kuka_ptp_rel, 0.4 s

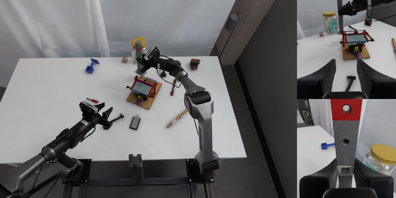R joints -1 131 -102 -85 -39 68, 555 -2 199, 54 80 -27, 84 -55 5, 24. L joints -23 53 -15 8 -10 -7, 246 149 197, 79 -48 -38, -52 -86 0, 39. Camera -142 -38 951, 50 -1 -87, -1 -100 1

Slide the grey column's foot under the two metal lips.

R: PTP_REL {A1 -0.42, A2 4.93, A3 -4.94, A4 -1.80, A5 -6.04, A6 1.91}
R: GRIP(0.0)
L: GRIP(39.7)
